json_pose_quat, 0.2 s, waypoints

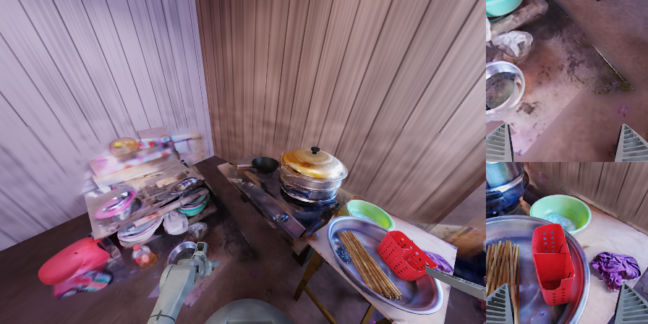R 222 -593 189, 71 -20 -68, -22 -97 6, 119. L 425 225 -185, 48 0 -88, 0 -100 0, 119. Base. Camera 48 26 674, 87 0 -50, 0 -100 -1
{"right": {"position": [0.222, -0.593, 0.189], "rotation": [0.072, 0.912, -0.089, 0.394], "gripper": 0.119}, "left": {"position": [0.425, 0.225, -0.185], "rotation": [0.000, -0.969, 0.002, -0.249], "gripper": 0.119}, "base": [0.000, 0.000, 0.000]}

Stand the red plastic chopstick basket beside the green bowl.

{"left": {"gripper": 0.120}, "base": [0.010, 0.002, 0.014]}
